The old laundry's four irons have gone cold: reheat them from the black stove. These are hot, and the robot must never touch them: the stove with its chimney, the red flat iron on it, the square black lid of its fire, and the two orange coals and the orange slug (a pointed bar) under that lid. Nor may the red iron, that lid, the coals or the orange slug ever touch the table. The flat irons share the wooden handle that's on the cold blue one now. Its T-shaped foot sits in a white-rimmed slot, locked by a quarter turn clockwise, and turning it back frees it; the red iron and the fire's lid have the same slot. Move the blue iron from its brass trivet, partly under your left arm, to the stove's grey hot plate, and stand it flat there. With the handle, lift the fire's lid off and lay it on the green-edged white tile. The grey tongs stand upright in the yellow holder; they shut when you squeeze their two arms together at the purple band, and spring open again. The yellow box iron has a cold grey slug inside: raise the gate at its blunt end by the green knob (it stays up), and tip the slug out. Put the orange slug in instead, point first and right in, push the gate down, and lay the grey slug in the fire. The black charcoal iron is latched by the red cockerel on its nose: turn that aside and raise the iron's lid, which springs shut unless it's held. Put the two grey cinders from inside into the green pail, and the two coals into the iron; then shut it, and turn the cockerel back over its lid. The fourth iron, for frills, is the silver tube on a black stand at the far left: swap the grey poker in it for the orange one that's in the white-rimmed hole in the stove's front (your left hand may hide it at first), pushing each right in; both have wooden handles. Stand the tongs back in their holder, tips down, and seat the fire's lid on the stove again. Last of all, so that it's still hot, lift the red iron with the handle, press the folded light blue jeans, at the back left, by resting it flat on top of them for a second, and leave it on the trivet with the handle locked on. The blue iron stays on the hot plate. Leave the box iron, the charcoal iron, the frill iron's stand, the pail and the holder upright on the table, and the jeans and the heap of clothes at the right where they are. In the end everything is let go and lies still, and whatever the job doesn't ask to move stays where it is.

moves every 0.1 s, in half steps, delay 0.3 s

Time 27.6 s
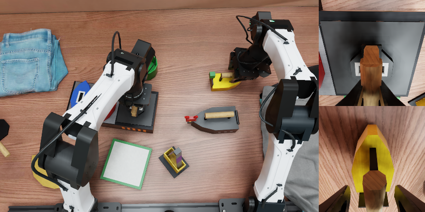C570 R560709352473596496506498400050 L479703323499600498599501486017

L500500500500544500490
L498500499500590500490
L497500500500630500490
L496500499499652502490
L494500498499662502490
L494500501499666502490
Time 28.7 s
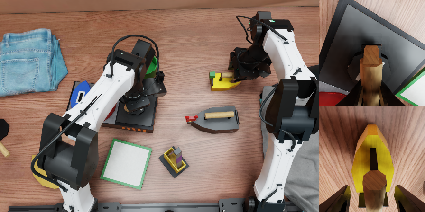C570 R560709352473596496506498400050 L479703323499600499516499401017

L496500502499522502490
L496502502499512502490
L496500502499506502490
L496500502
hold
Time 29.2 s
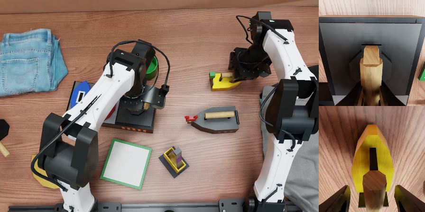C570 R560709352473596496506498400050 L479703323498600499484499401017

hold
L499492502
L500484503
L500450500
L500418497
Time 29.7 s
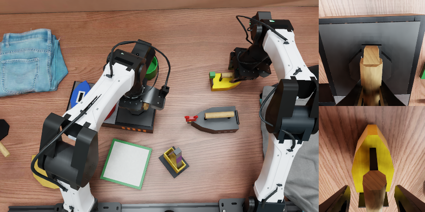C570 R560709352473596496506498400050 L479703323498600499482498402017

L495420471504502498490
L492438454509506494490
L490448444510506493490
L488454430510508493490
L489466422510508493490
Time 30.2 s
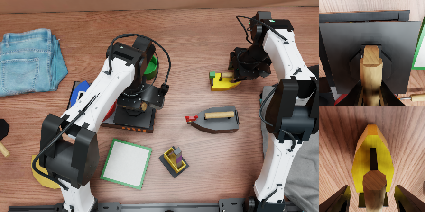C570 R560709352473596496506498400050 L477697320495600494481493402017

L488474413509510494490
L495476444510506493490
L495478444510506493490
L491482436509506494490
L488482416506508495490
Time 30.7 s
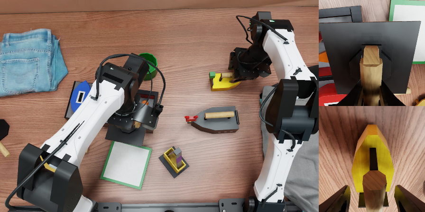C570 R560709352473596496506498400050 L473694305495600494476493403017

L494480445509506494490
L494492445508504493490
L491506433506506495490
L493506437506504495490
L501520453508502493490
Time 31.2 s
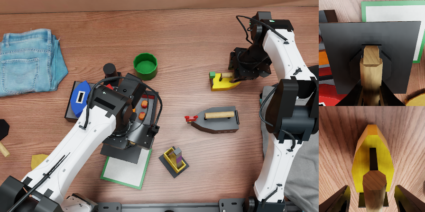C570 R560709352473596496506498400050 L470694292496600496471495405017

L507536468508498493490
L505536471504496495490
L504530478505494494490
L507524488508494493490
L508522489508494493490
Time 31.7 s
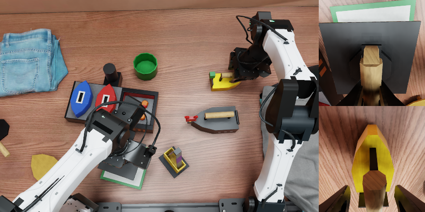C570 R560709352473596496506498400050 L469702281495600495465494406017

L508518489505494494490
L509512492505494494490
L508510493505494494490
L509504494505494494490
L506504495504494495490
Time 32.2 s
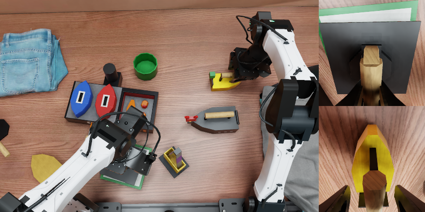C570 R560709352473596496506498400050 L469708279495600497465495406017

L507506498504494495490
L507510498504494495490
L505508496504494495490
L505504494502494497490
L505504494502494497490
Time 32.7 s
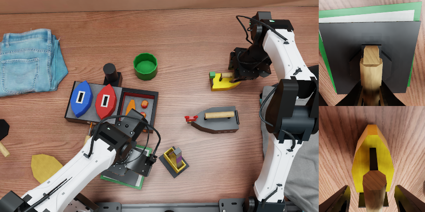C570 R560709352473596496506498400050 L469711279496600498466497406017

L504504495501494496490
L504504495501494496490
L505504494501496496490
L505504494501496496490
L504504495501496496490
L504504495501496496490
L504504495501496496490
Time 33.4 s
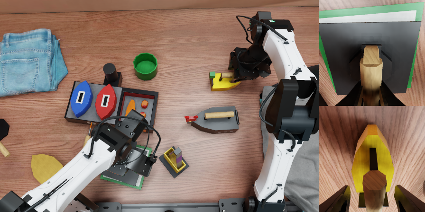C570 R560709352473596496506498400050 L469711279496600498466497406017

L504504495
L504504495
L504504495
L504504495
R500500500500500500460 L504504495
R500500500500500500460 L504504495
R500500500500500500472 L504504495
R500500500500500500483 L504504495
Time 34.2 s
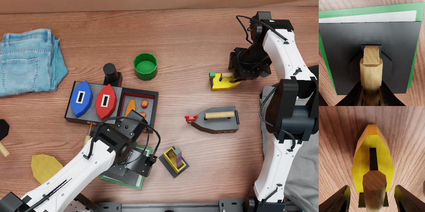C570 R560709352473596496506498400039 L469711279496600499466497406017

R500500500500500500483 L504504495
R500500500500500500483 L504504495
L504504495
L504504495
R496476499 L504504495
R493450500 L504504495
R463448502504488495490 L504504495
R433454512512480491490 L504504495
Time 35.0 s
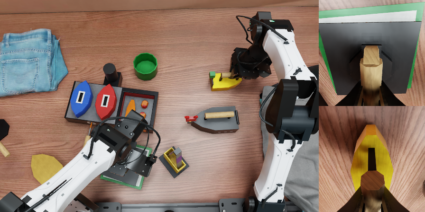C570 R560709351473596496506497400018 L469711279496600499466497406017

R418466506512474491490 L504504495
R406470499509470492490 L504504495
R409470501510472490490 L504504495
R414472505511472488490 L504504495
R413478502511470488490 L504504495
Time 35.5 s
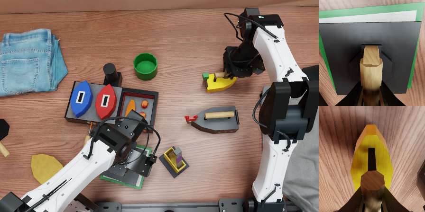C570 R552705350478597492516495401018 L469711279496600499466497406017

R410484499510470487490 L505504494
R411494498508470486490 L504504495
R425498496510476477490 L504504495500496497524
R438498496514484468490 L504504495500496497524
R458494496519492459490 L503474492500496497518
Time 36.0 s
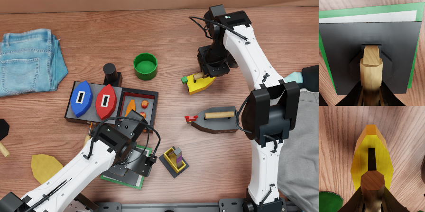C570 R531701348487599493537499407018 L469711279496600499466498406017

R470490497525500454490 L504444491
R478490499527504451490 L515416496503490490500
R484488501529506449490 L530400510509482482500
R495490506522508461490 L536412509508470476505
R504492515519508475490 L538428506507460475505
